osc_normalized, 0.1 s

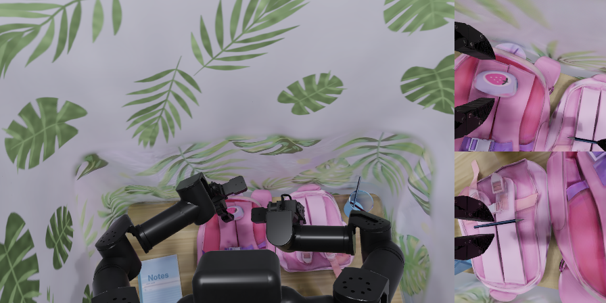R 349 -269 119, 2 -38 -92, 99 -13 8, 20. L 445 -8 115, 12 -32 -94, -97 -23 -4, 65. Camera -46 22 1474, 47 -3 -88, -8 -100 -1

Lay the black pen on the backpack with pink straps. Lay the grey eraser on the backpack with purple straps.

[0.024, -0.057, 0.014, 0.052, -0.059, -0.079, 0.50, 0.008, 0.047, 0.005, -0.016, -0.022, 0.084, -0.26]
